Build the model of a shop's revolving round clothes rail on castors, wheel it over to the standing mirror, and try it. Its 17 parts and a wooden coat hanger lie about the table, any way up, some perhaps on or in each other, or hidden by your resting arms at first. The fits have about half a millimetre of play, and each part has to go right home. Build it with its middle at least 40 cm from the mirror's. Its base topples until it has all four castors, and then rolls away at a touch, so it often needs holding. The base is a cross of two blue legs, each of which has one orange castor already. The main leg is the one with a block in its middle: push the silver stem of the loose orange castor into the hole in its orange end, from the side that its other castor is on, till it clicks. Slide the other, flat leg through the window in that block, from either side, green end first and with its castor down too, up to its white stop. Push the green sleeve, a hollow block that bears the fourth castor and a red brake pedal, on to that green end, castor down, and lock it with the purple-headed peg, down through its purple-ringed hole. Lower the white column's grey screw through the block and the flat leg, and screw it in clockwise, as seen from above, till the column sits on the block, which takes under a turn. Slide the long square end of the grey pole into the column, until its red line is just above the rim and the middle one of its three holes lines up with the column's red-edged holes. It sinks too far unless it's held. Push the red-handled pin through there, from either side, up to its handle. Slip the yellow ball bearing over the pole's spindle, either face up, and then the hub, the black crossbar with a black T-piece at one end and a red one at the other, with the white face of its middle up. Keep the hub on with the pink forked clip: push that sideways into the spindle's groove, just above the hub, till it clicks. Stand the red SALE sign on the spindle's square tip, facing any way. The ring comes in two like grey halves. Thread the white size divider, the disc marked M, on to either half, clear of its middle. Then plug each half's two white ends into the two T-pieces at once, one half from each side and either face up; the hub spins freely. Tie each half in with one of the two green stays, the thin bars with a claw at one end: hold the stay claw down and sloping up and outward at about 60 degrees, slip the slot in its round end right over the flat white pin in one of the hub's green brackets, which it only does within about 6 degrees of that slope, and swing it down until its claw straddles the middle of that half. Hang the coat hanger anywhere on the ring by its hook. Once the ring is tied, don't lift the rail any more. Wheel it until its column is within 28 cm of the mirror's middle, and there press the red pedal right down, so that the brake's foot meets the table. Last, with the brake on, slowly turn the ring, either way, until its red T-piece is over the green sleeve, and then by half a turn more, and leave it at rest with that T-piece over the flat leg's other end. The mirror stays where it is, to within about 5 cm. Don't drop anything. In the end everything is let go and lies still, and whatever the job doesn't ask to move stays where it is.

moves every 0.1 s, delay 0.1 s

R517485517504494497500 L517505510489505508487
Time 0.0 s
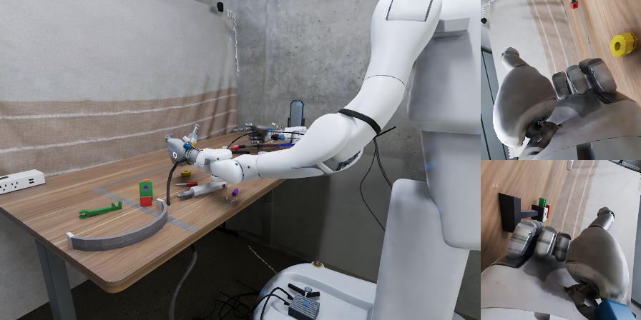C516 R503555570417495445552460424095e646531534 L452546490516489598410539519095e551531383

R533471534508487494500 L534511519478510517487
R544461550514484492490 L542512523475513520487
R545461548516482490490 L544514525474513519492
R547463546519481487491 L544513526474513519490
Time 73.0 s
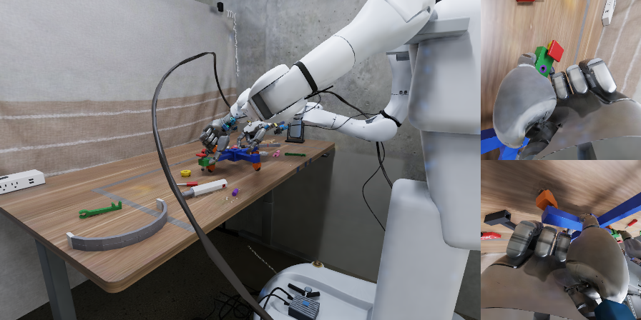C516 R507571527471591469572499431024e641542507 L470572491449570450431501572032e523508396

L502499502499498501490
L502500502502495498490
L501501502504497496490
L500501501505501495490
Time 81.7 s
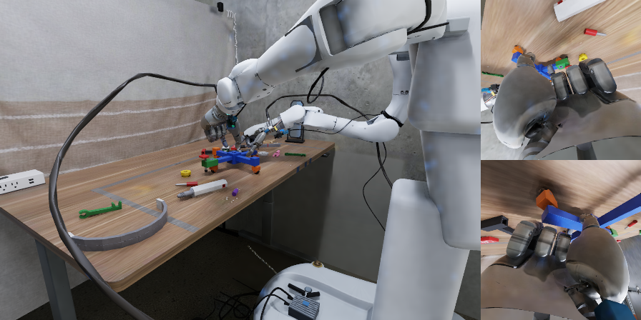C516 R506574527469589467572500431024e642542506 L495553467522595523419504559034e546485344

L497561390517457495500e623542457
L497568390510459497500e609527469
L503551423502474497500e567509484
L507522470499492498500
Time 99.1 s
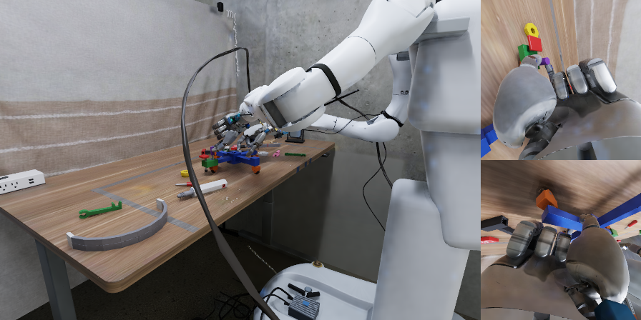C516 R506574527469589467572500431024e642542506 L475563495419555481472492596011e528510381

hold
L500500500
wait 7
L498500501
L496500501
L497500502
L498499503
L500499503
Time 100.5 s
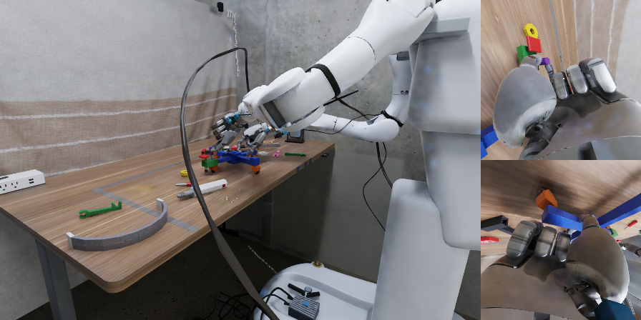C516 R506574527469589467573500431024e642542506 L474563496419555480472493596011e528511382

L502498503
L502499503
L501499503
L500498502
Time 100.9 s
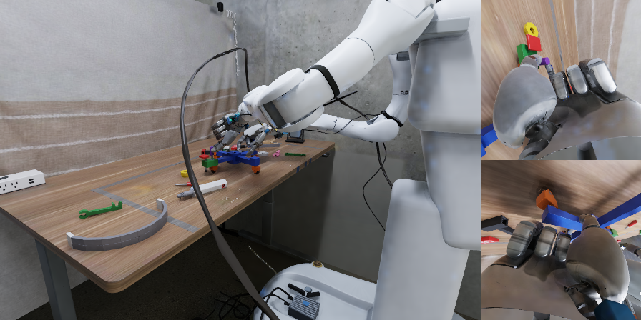C516 R506574527469589467573500431024e642542506 L475563496419555480472493596011e528511383

hold
L500500500
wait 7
L502500501
L503500501
L503500500
L504501498
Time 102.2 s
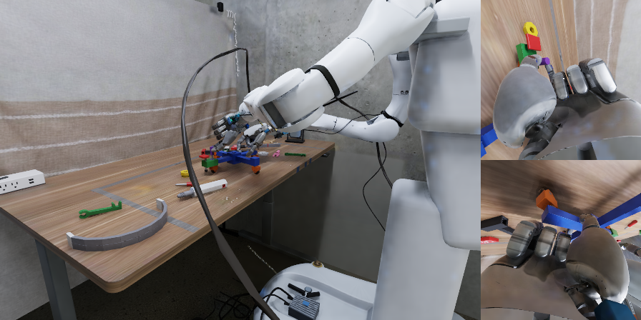C516 R506574527469589467573500431024e642542506 L475563497419555480472493596011e528511382

L503501497
L501502496
L500502497
L499502498
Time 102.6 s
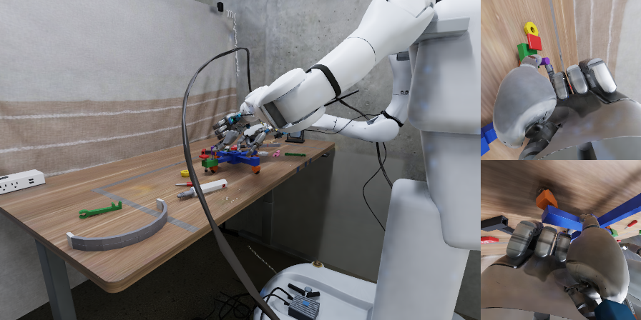C516 R506574527469589467573500431024e642542506 L476563496419555481472492596011e528511382

L499501498
L500501498
L500500500
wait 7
L498500498
L497500496
L495500497
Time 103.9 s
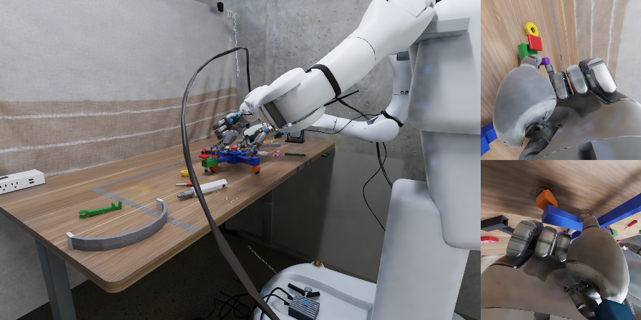C516 R506574527469589467573500431024e642542506 L475563496419555481472492596011e528511382

L495499499
L496499501
L497499503
L498499502
